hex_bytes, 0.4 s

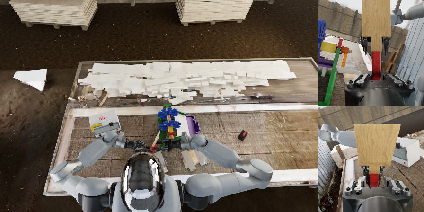R -13 1156 434, -93 37 6, 18 29 94, 45. L -29 1202 421, 97 12 -22, -17 -30 -94, 22. Camera 1412, 1 84 55, 100 -2 0

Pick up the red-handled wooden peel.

7F67FD8278178007ECFFD800802805800800800FFF
